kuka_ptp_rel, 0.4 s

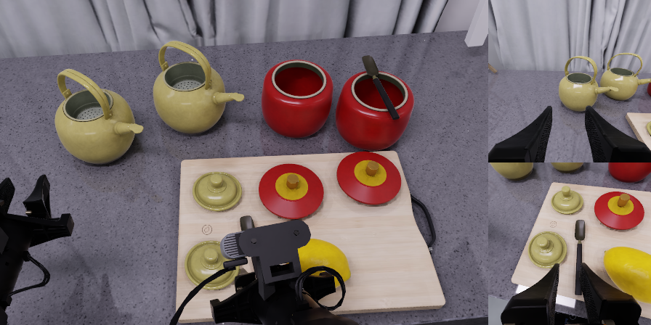R joints 70 85 -60 -49 50 87, 242 -3 88, 66 21 -72, 20 -97 -10, 26. L joints -2 63 -31 -1 -17 0, 358 283 160, 98 -2 -21, -2 -100 1, 39. Camera 15 32 641, 59 -5 -80, -9 -100 0

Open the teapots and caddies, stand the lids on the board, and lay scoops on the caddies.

R: PTP_REL {A1 1.30, A2 0.94, A3 0.81, A4 -0.57, A5 0.34, A6 2.98}
R: GRIP(26.5)
L: GRIP(39.7)
